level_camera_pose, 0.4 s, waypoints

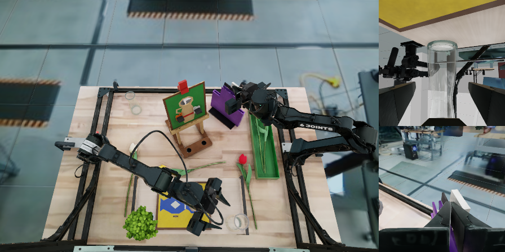R 186 796 541, -50 26 82, 85 1 52, 0. L 108 816 51, 82 41 -39, 43 0 90, 74. Camera 1040, 0 91 42, 100 0 0
R546699385450526582585501552000 L527704263582541461543500590074

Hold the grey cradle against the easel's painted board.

R548699387449525582585499553000 L525702264582541460543500590074
